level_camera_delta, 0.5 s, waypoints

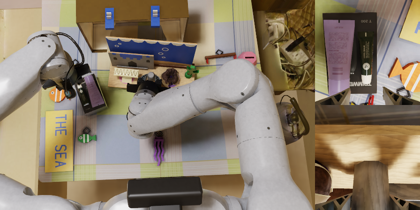R -22 1055 336, 8 68 73, -100 1 10, 26. L -263 956 280, 0 100 0, -93 1 -37, 26. Camera 1116, 0 98 22, 100 0 0

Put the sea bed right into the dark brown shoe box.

R448518589498489501474 L500500500500500500499
